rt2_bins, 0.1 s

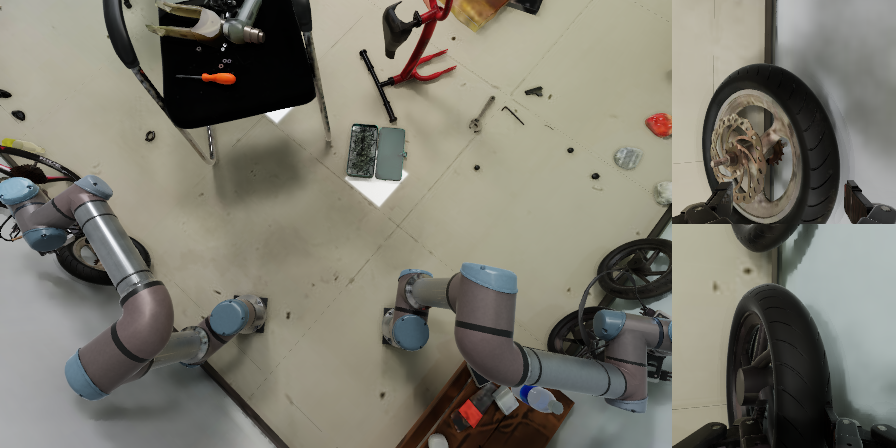R 23 -929 263, -18 -23 -96, -57 -77 29, 45. L 194 823 325, -32 24 -91, -73 55 41, 88. Camera 109 -94 1334, 21 6 -98, 8 -100 -4

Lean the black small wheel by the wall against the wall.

0 128 128 128 128 128 128 206 128 128 128 128 128 128 0
